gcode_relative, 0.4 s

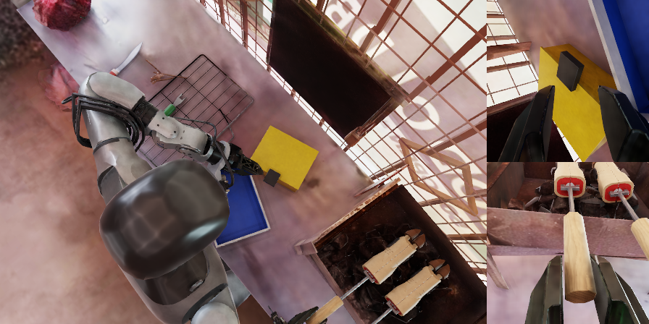R 124 -251 165, 95 -8 -30, -6 -100 7, 18. L 220 49 80, 43 -64 -63, -38 51 -77, 34. Camera 89 -77 867, 16 20 -97, 78 -63 0

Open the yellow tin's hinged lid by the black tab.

T1 G91 G1 X0.0 Y0.0 Z0.0 A0.0 B0.0 C0.0 S0.0
T2 G91 G1 X0.2 Y0.3 Z0.1 A-0.1 B0.3 C-0.1 S33.7
